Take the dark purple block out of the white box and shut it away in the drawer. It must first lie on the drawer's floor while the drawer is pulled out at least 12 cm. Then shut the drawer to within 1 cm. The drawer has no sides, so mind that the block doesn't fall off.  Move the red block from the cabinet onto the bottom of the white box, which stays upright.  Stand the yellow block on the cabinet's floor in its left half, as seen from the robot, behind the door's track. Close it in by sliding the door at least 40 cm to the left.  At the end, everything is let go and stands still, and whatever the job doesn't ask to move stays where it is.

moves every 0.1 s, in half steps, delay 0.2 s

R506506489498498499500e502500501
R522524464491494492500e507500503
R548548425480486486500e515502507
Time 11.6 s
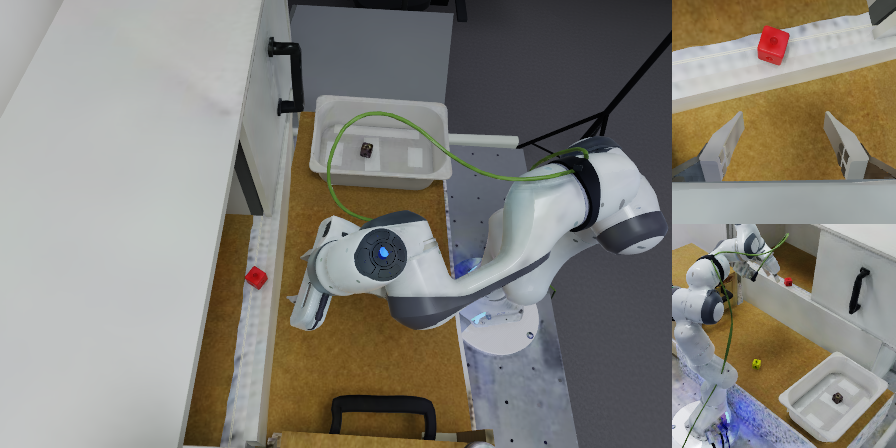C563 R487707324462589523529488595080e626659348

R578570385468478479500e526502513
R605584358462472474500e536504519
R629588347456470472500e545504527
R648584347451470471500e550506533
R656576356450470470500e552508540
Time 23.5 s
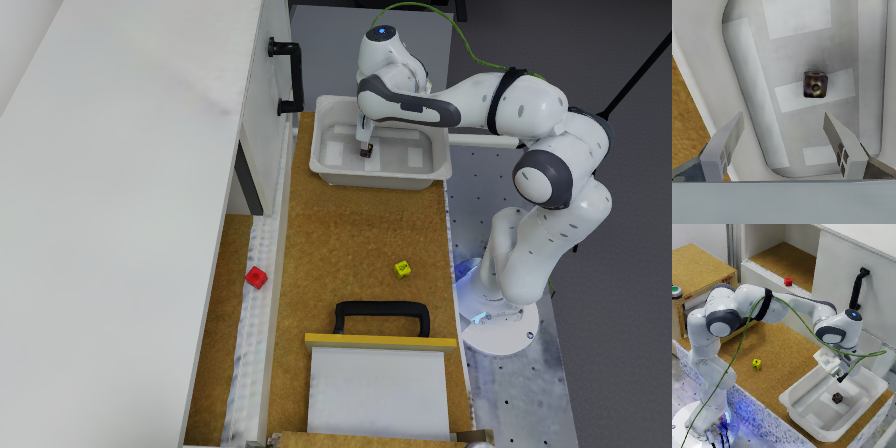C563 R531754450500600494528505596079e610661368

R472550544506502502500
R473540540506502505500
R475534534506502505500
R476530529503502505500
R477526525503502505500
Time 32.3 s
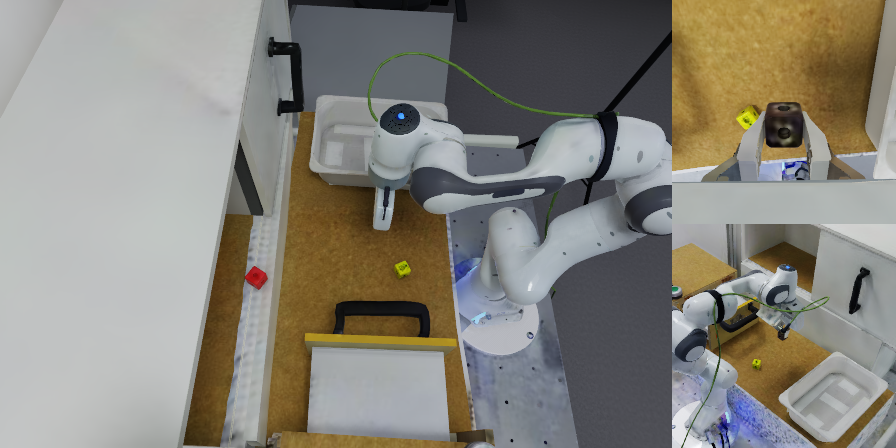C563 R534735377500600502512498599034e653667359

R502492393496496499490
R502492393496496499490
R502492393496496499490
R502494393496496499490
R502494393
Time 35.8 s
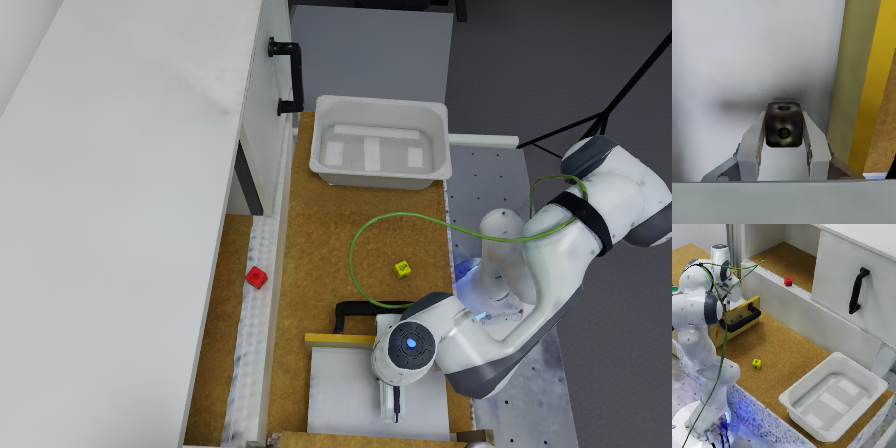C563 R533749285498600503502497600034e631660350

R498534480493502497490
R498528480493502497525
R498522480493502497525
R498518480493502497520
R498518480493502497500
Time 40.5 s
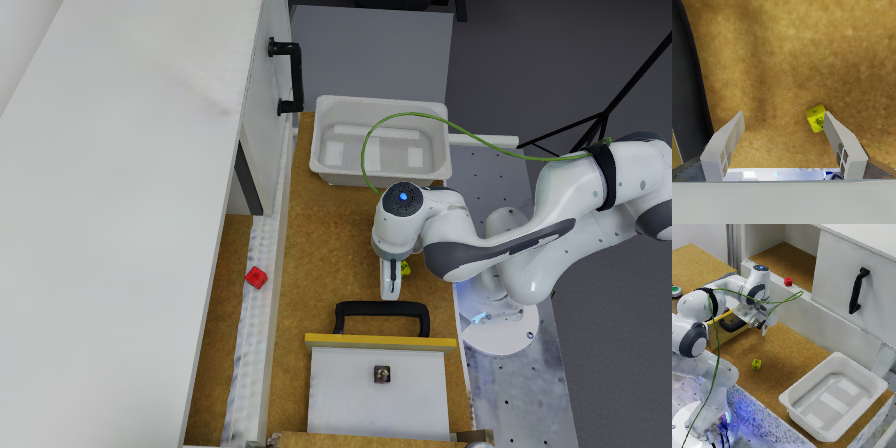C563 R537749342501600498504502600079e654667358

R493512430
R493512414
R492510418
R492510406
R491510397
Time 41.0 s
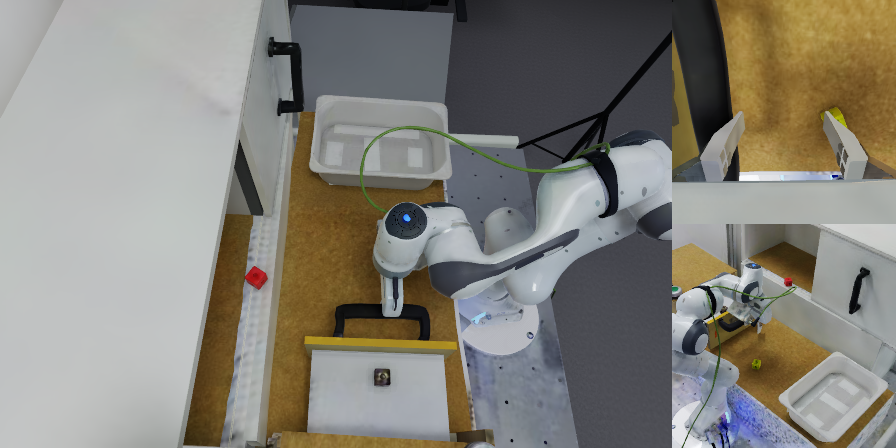C563 R537750333500600501502499600079e652666358

R491512390
R491512384
R489512383
R491512384
R491512384
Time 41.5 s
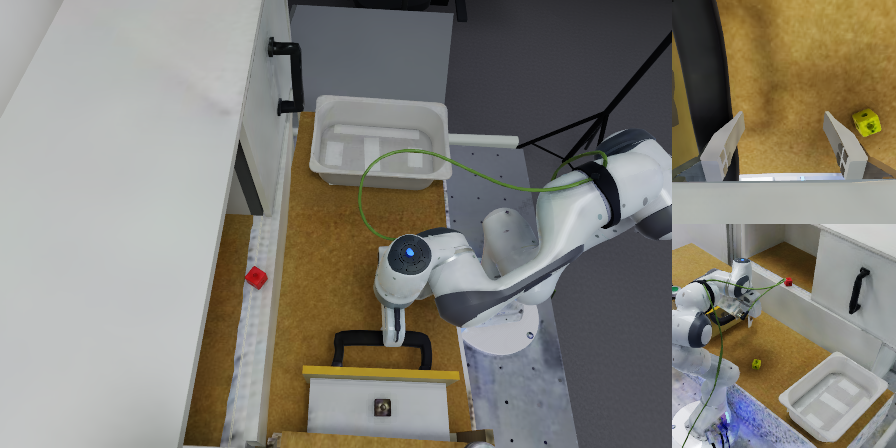C563 R536750316499600501502499600079e647664356

R490512389
R491510397
R492510411
R492510424
R492510434
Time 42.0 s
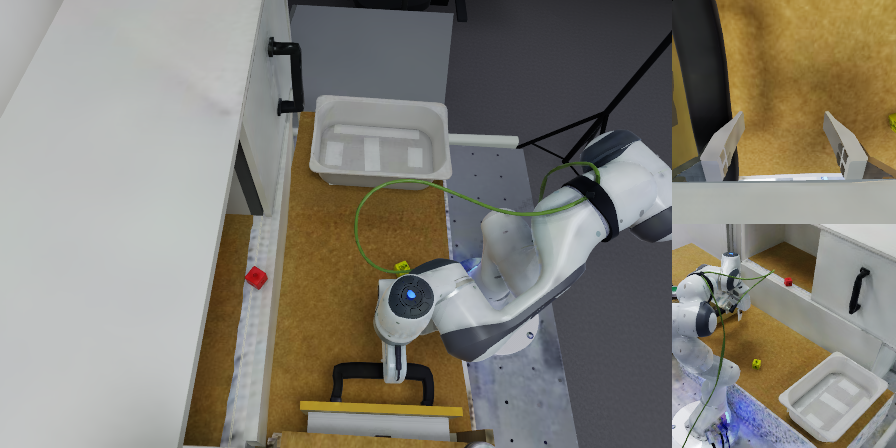C563 R535750299499600501501499600079e640662354

R493510442
R493510448
R494508454
R495508462
R496508463
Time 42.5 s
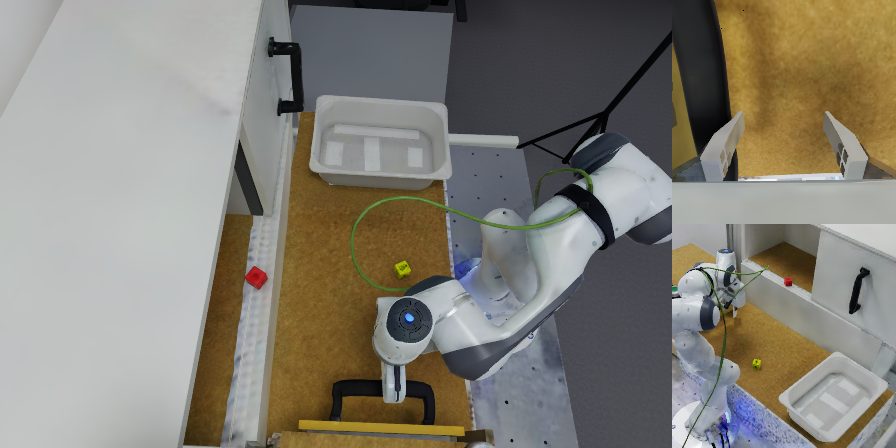C563 R535750292500600501501499600079e636661352

R496508463
R496508461
R496508463
R497508466
R497508472
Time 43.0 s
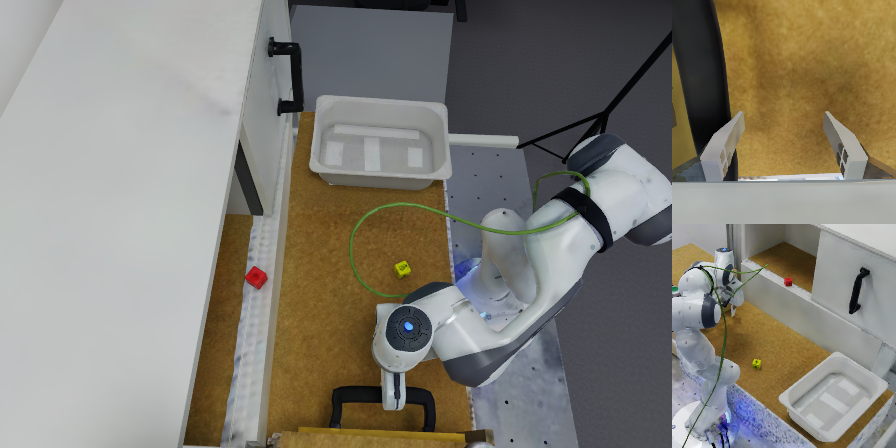C563 R534750289500600501501499600079e634660351

R496508476
R496508479
R496506479
R498506483
R499504489
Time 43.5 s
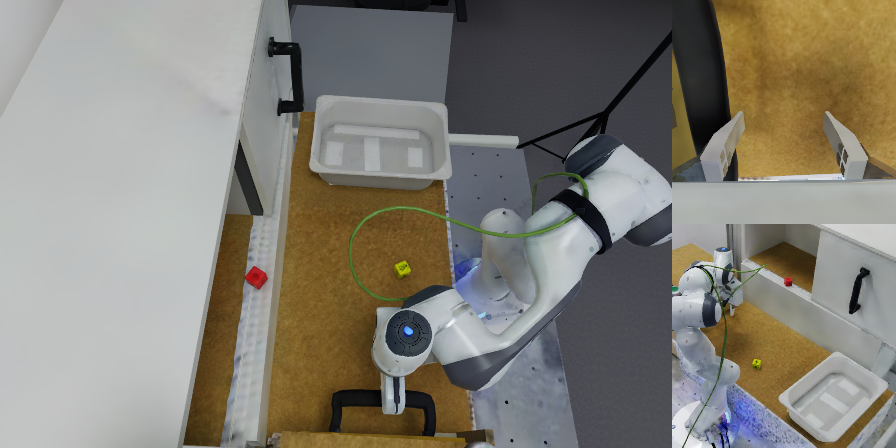C563 R534751287500600501502499600079e633660351

R499504494
hold
hold
hold
hold
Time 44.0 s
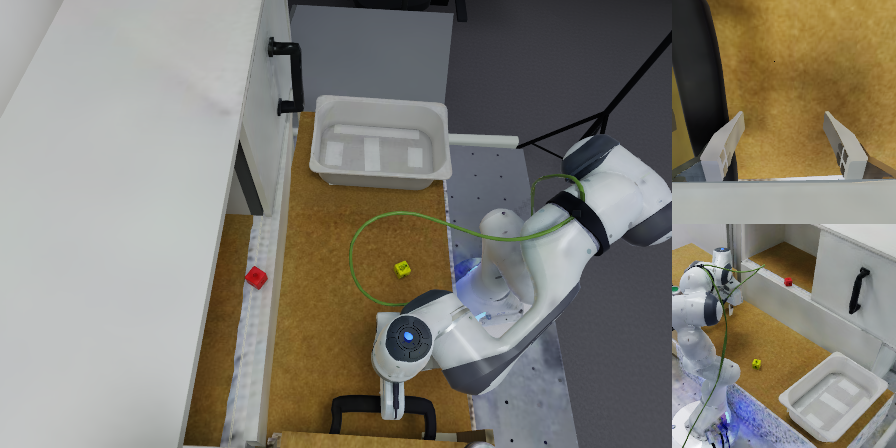C563 R534751285500600500503500600079e631660350

hold
R481488508502504504500e496500499
R429460524504514514500e479498494
R355420552511530527500e456494487
R281376595517546542500e429494483
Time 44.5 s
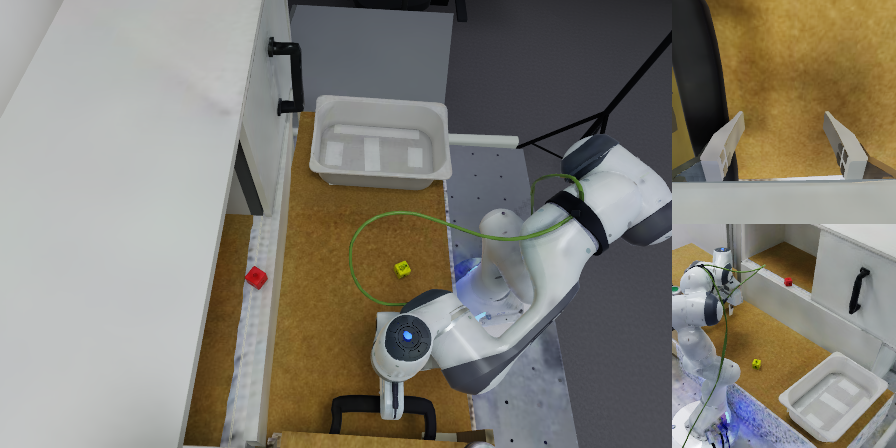C563 R533751285499600499505501600079e630660350

R320400585515538533500e439494484
R296384615517546537500e423496484
R281366646522554543500e413500483
R330392620518542535500e430500487
R331382638518546538500e428504490
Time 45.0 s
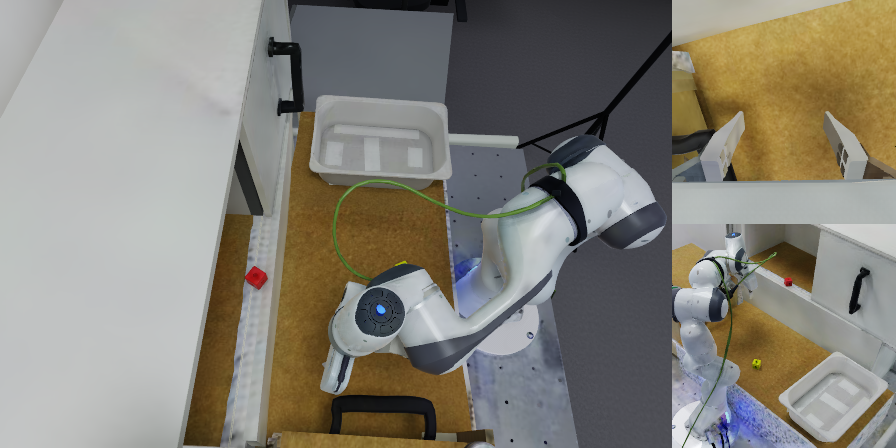C563 R501732299478597509530499595079e621659349

R351388639518544535500e433504494
R378400625516538531500e444504496
R422432583512524520500e463504498
R461462548510512510500
R485478524509506505500
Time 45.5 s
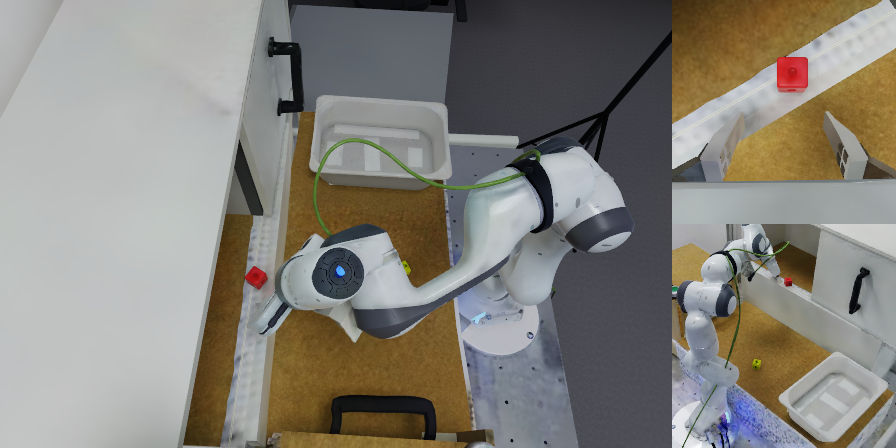C563 R472713322461589524555501583079e610659348

R496484517509504502500
R500484518507502501500
R503484518507502501500
R505486517507502501500
R506490512
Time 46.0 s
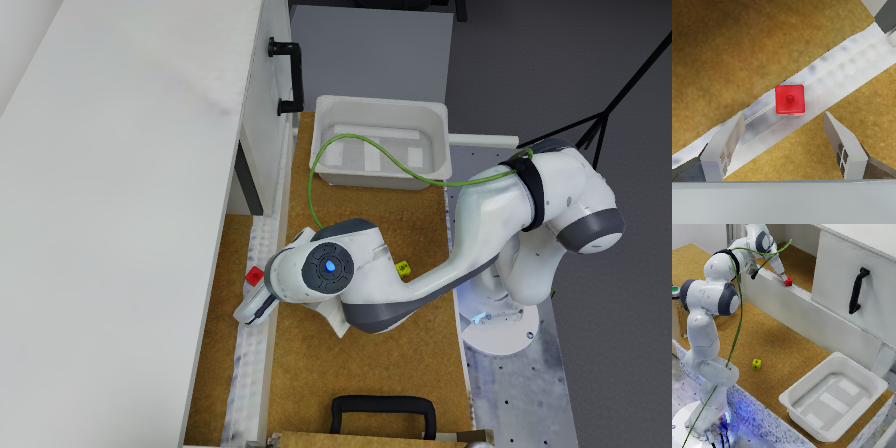C563 R468711325459587527558502581079e607660348

R507496508
R506498505
R505500504
R505500504
R503498503
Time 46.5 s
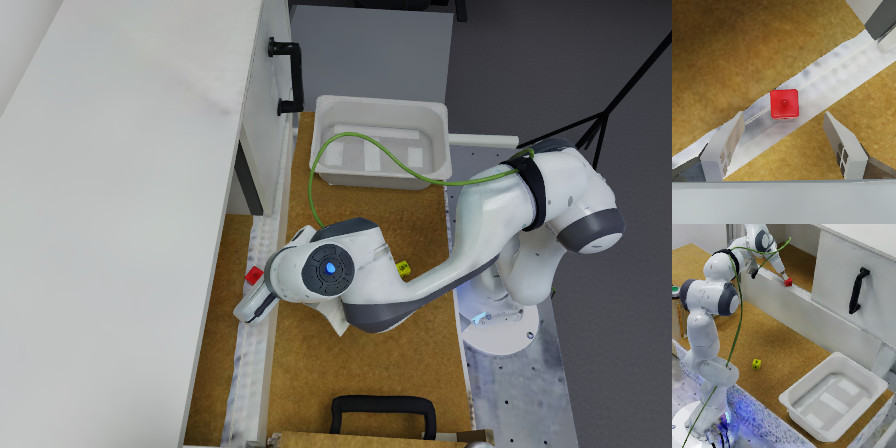C563 R468709326460586530559500581079e607660348

R504498501
hold
hold
hold
R502504501
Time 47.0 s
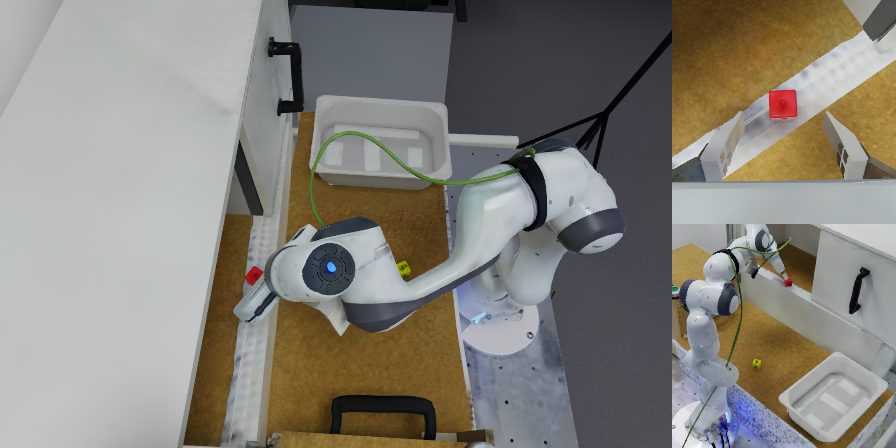C563 R468709327459586530559500581079e608660348

R502504501
R502504501
hold
hold
hold
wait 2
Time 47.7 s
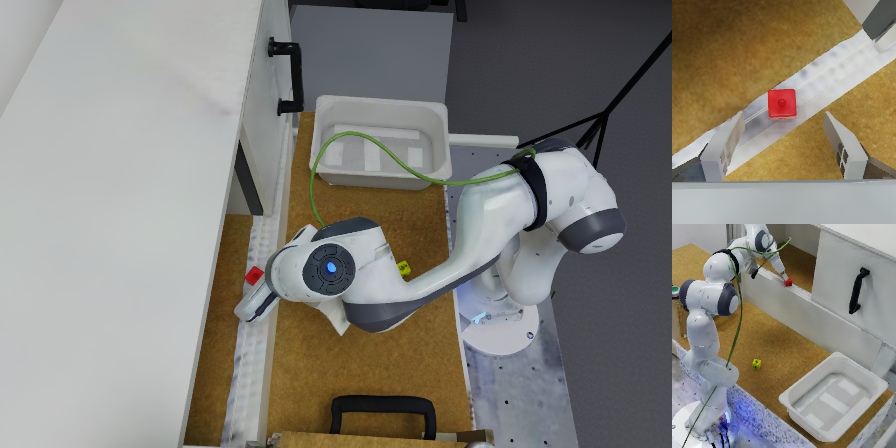C563 R469709327460586530559499581079e608660348

R487524510
R474550523
R464564528
R460566527
R457560522
R464542512
R469526506
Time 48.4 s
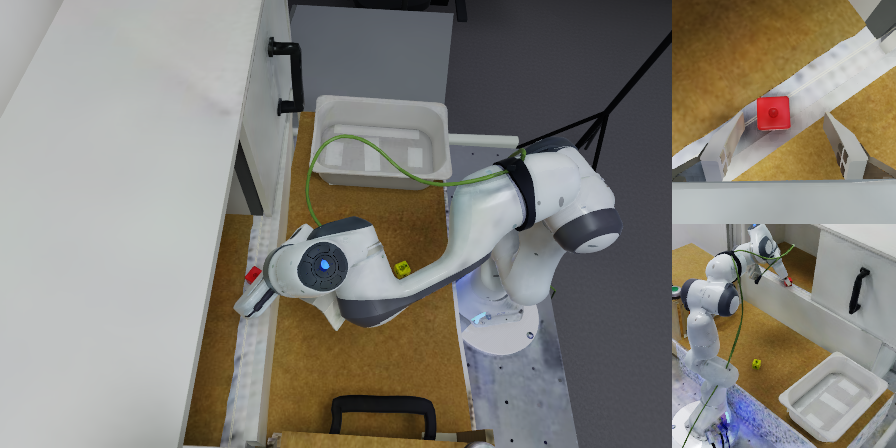C563 R466718332461587530559499580079e606660348

R476512501497498503460
R480506499497498503460
R483504499499498502460
R484504497499498502460
R484504497499498502468
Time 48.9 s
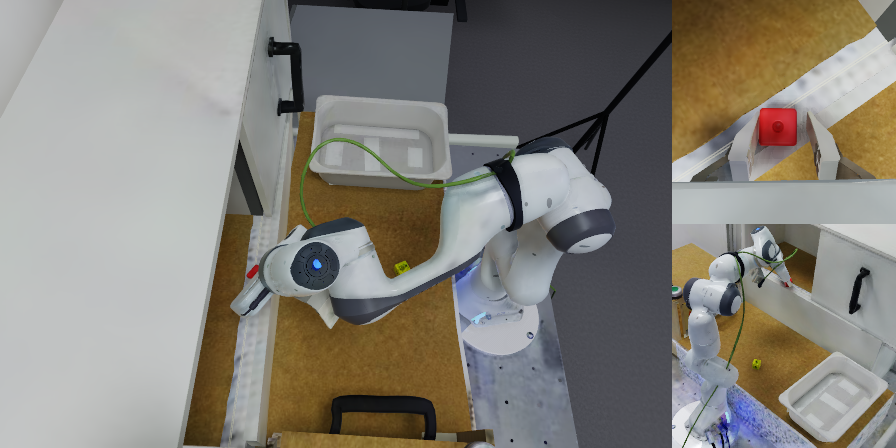C563 R464721332460587530559499581039e604660348

R484504497499498502468
R486504499499500502468
R505482491
R522460482
R537440476
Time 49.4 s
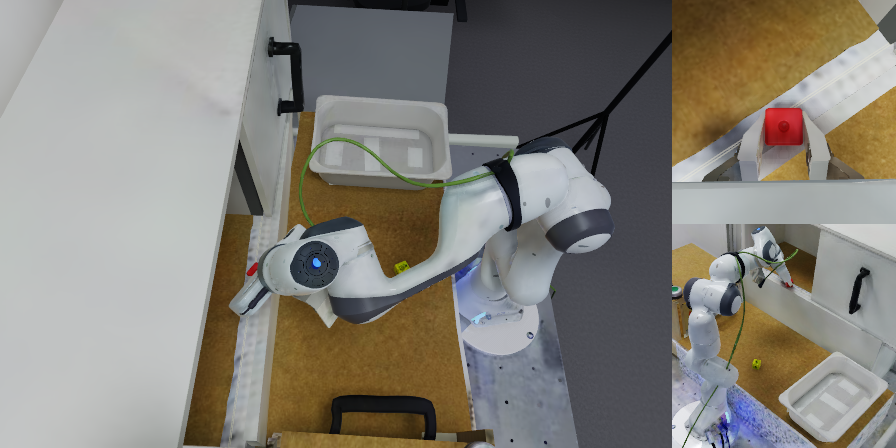C563 R463721333460587529559500581033e604660348

R551424475
R548438482
R540458489
R529480493
R521494494
